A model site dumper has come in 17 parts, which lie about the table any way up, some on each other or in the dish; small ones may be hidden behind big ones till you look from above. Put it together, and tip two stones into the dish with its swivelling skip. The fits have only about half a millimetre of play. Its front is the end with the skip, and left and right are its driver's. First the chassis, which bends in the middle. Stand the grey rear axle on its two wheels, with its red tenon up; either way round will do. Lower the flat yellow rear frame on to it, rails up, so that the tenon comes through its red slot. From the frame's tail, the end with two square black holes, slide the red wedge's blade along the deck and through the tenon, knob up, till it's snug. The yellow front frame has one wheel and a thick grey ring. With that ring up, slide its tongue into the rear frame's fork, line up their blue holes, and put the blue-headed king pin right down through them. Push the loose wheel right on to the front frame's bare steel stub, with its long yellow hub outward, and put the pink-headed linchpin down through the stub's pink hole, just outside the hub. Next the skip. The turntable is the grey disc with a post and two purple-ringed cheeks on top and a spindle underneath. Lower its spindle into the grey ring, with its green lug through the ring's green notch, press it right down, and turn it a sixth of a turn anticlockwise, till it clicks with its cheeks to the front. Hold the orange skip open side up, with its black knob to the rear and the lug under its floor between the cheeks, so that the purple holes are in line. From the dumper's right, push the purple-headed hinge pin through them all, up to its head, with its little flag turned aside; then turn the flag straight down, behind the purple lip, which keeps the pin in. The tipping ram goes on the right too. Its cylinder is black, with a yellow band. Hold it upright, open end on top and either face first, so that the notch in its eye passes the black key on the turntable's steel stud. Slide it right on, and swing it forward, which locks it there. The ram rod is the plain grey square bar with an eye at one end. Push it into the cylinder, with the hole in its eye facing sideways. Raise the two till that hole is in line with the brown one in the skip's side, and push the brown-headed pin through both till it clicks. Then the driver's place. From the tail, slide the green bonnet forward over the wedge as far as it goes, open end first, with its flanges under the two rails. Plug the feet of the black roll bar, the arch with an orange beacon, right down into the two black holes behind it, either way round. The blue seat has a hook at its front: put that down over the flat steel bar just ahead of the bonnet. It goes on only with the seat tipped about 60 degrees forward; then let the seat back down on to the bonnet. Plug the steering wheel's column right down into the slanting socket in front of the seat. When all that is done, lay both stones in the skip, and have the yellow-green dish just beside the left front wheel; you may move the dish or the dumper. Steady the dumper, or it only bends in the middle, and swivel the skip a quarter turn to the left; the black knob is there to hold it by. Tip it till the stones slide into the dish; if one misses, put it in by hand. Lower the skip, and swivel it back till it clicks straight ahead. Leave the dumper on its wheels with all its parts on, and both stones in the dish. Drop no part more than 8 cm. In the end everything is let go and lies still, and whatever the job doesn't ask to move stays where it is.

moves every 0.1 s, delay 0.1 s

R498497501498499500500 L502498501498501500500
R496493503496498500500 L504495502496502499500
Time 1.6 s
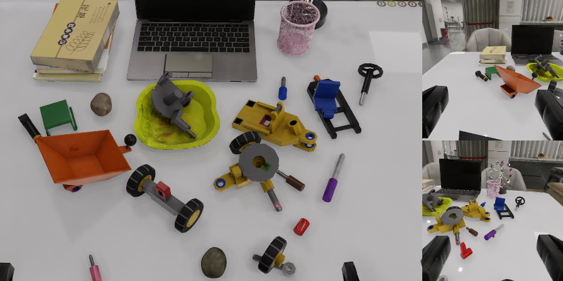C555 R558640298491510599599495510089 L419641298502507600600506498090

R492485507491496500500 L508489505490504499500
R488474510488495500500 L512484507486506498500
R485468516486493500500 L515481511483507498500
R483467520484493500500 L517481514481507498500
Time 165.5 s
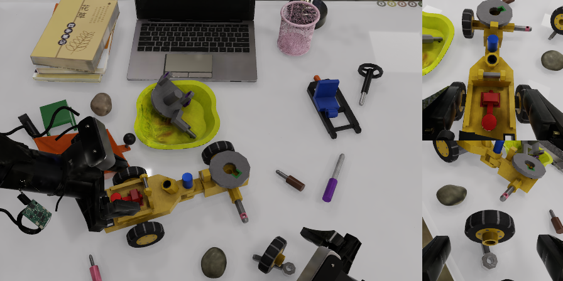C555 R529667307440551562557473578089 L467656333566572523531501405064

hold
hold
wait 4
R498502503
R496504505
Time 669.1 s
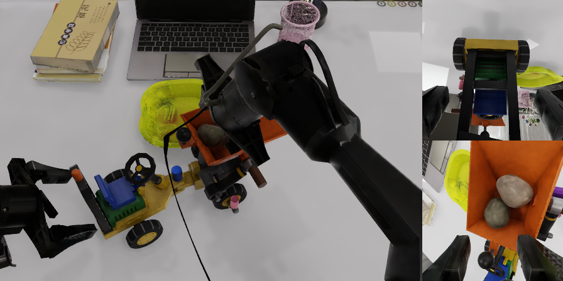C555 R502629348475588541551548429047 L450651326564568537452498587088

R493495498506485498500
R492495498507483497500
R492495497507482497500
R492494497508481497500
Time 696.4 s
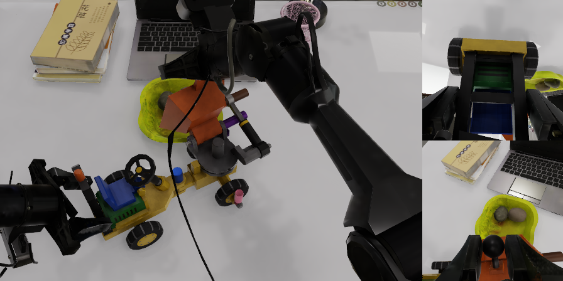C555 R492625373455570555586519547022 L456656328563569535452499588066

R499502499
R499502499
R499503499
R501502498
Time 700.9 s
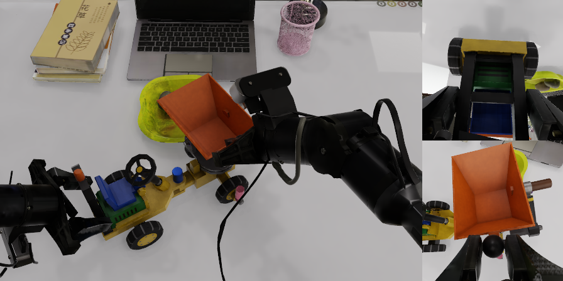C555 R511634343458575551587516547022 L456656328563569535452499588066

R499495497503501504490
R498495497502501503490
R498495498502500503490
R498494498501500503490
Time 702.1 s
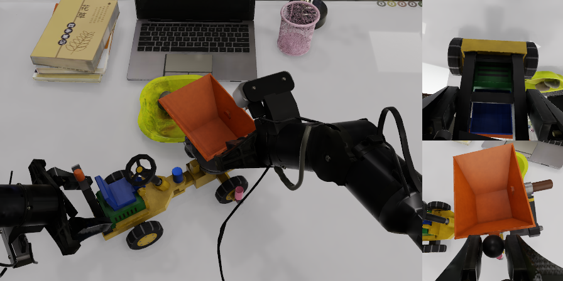C555 R512634342457573553586517547022 L456656328563569535452499588066

R498495500
R498496500
R498496500
R499496500
R499496501
R499496501
R499497501
R500497501
R500497501
R500497501
R499497501
R499498501
R500498501
R500498501
R500498501
R500498501
R500498501
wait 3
R497499499
R495500498
R490500496501498500490
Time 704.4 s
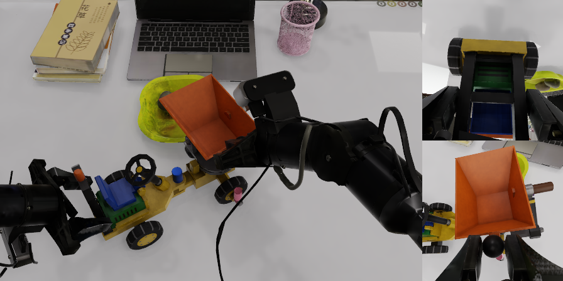C555 R511634342456573553586518547022 L456656328563569535452499588066

R486500495501496500490
R482500496501495500490
R480500497501495500490
R478501499501495500490
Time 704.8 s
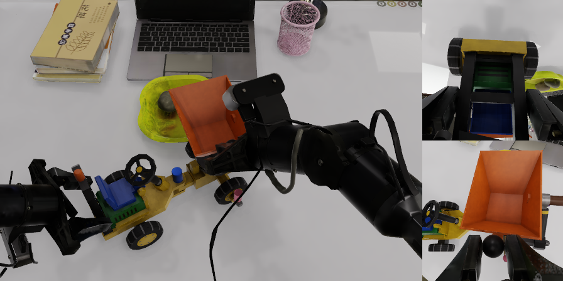C555 R506633340453572551584518551022 L456656328563569535452499588066

R477503500500495500490
R477503503500496500490
R477503505500496499490
R478503508500497499490
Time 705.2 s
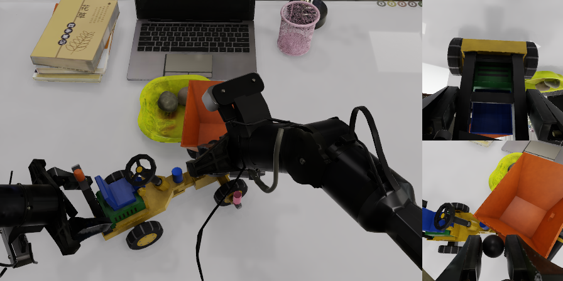C555 R500632340450572549582519555022 L456656328563569535452499588066

R479503510501497499490
R482502512501497499490
R484502512
R488502511
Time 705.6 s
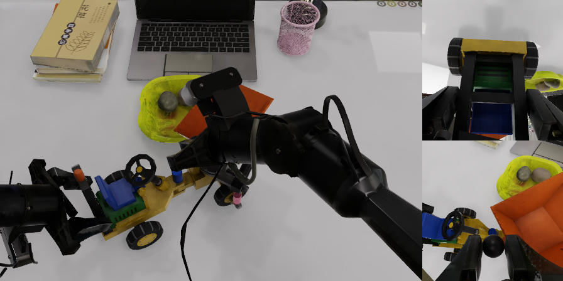C555 R494633342449572547580520557022 L456656328563569535452499588066

R491501510
R492501510
R493501510
R493501510
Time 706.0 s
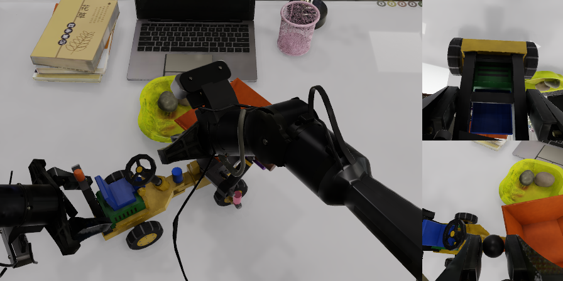C555 R491633345449572546580520557022 L456656328563569535452499588066

R494501509
R495501509
R496501506
R498501504
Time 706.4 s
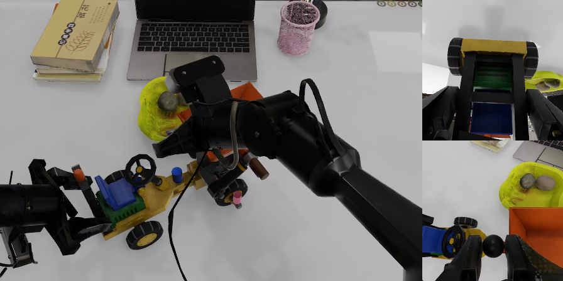C555 R489633347449572547579519558022 L456656328563569535452499588066

R499501502
R499501502
R499501502
R499501502
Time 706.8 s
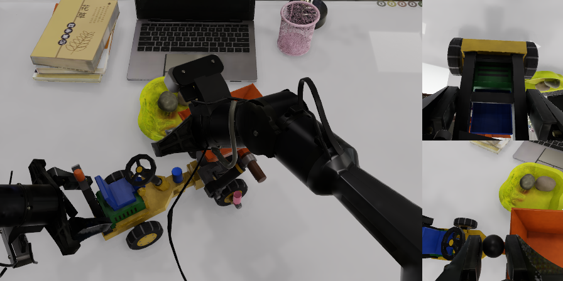C555 R489633347449572547579519558022 L456656328563569535452499588066

R499501502
hold
hold
hold
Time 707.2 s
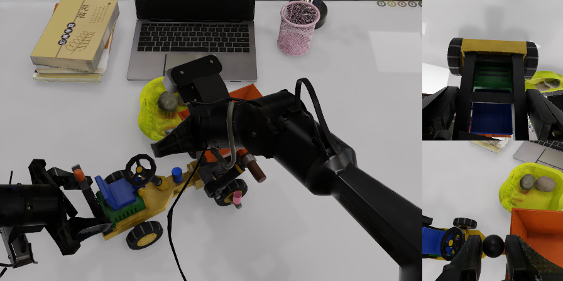C555 R488633347449572547579518558022 L456656328563569535452499588066

hold
hold
hold
hold
R501500500500500500514
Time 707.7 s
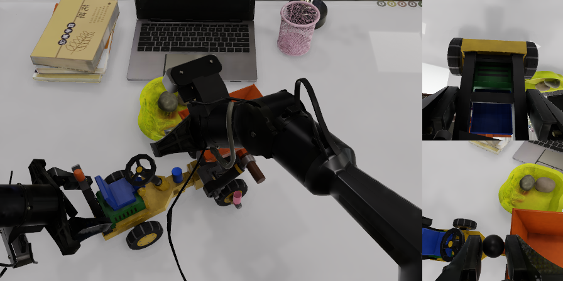C555 R488633348449572547580518558022 L456656328563569535452499588066

R501500500500500500512
R500500500500500500508
hold
hold
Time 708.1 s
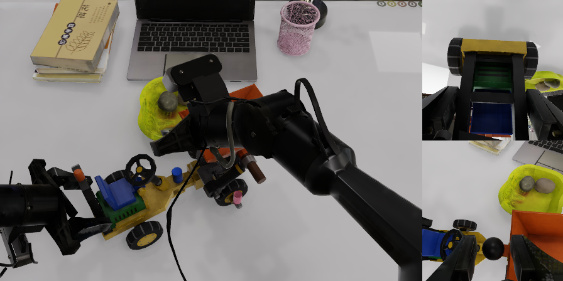C555 R488633348449572548580518558034 L456656328563569535452499588066

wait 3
R503497497
R506494494
R511486488
R516478483
R517479483
R516484486
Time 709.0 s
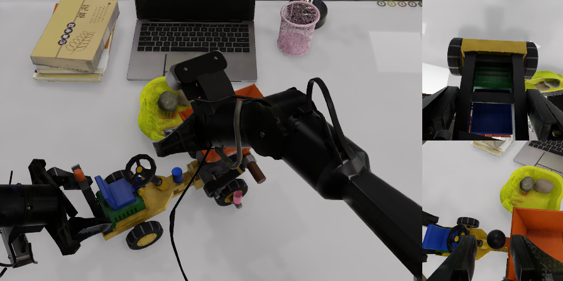C555 R490628345448571548579518559034 L456656328563569535452499588066

R511494492
R508500495
R506503498 L500499499500500500514
R505504498 L500499499500500500512
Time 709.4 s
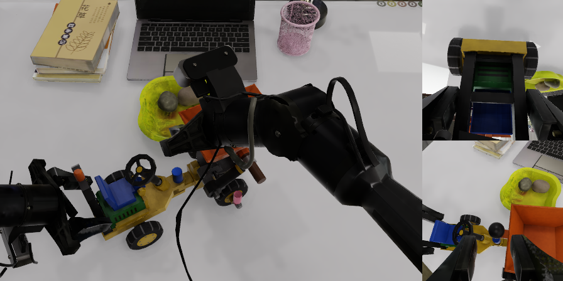C555 R492624343448571548579518559034 L456656328563569535452499588067

R505503498 L495495497500500500508
R505503498 L492491494
R504502499 L490487492
R502502500 L492486490
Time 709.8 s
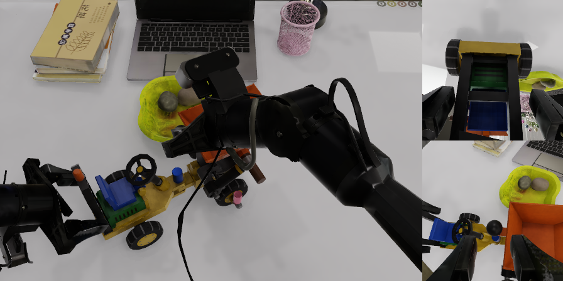C555 R493625342448571547579519558034 L453655328562569537451498587077

L493487491
L494488492
L496489494
L498491496
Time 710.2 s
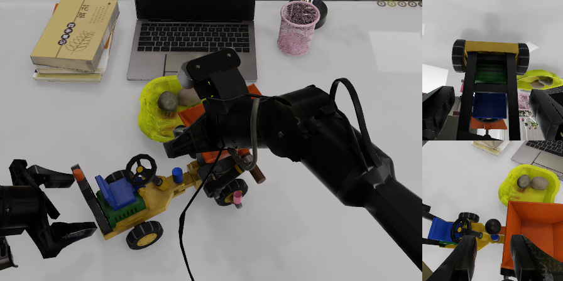C555 R493625342449572547579518558034 L450652325562569536451499587077

L498492497
L498491497
L497490496
L498492497
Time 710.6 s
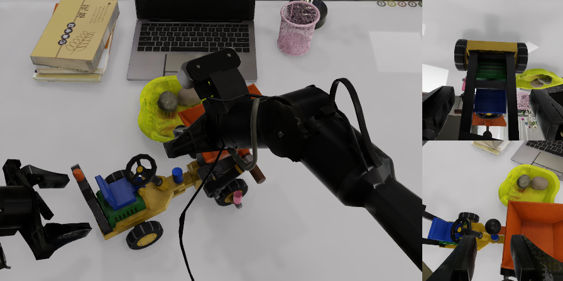C555 R494625342449572547579518558034 L449650324562569536451499587077

L500494498
L501496499
L502496499
L502496499
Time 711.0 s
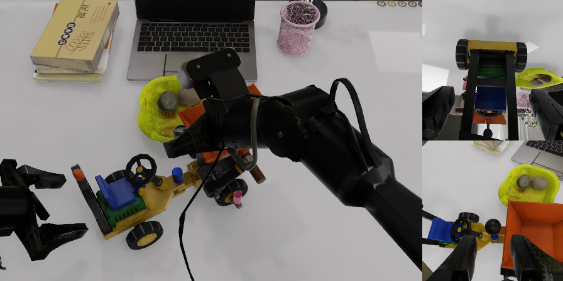C555 R494625342449572547579518558034 L448649324562569536451499587077

L502496500
L502497500
L501498500
hold
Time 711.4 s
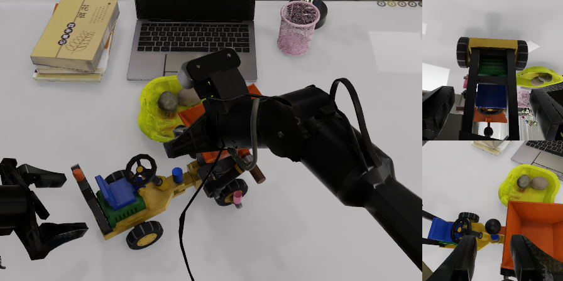C555 R494625342449572547579518558034 L448648324563569536452499588077

hold
hold
hold
hold
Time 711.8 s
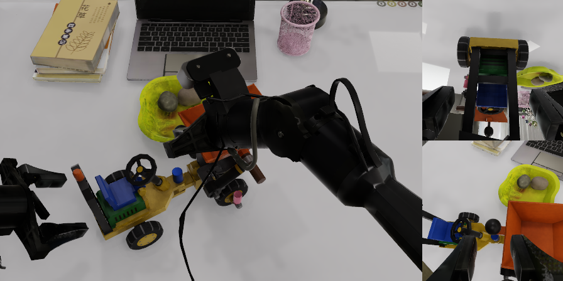C555 R494625342449572547579518558034 L448648324563569535452499588077

hold
hold
hold
hold
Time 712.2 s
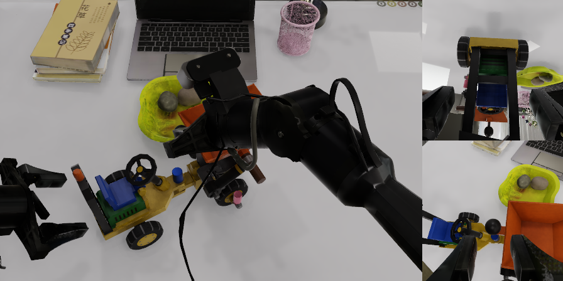C555 R494625342449572547579518558034 L448648324563569535452499588077

hold
hold
hold
hold
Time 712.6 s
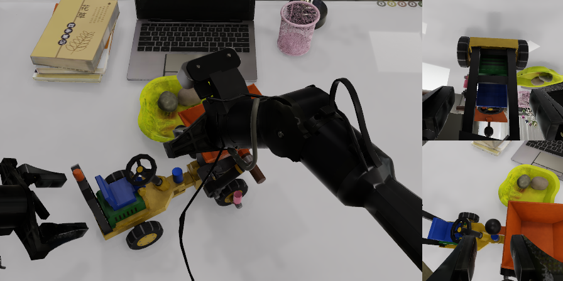C555 R494625342449572547579518558034 L448648324563569535452499588077

done
